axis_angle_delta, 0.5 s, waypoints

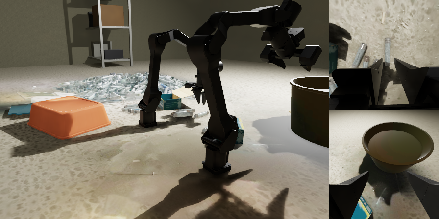R 351 -222 289, 76 1 -65, 2 -100 0, 86. L 296 211 77, 0 1 -100, 19 -98 -1, 27. Camera -483 -732 389, 49 82 -28, 86 -51 0

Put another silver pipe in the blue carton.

right position: 0.0 0.0 0.0
left position: 0.1 -0.3 -0.7; rotation: -0.43 -0.74 -0.51 0.2; gripper: 2.8
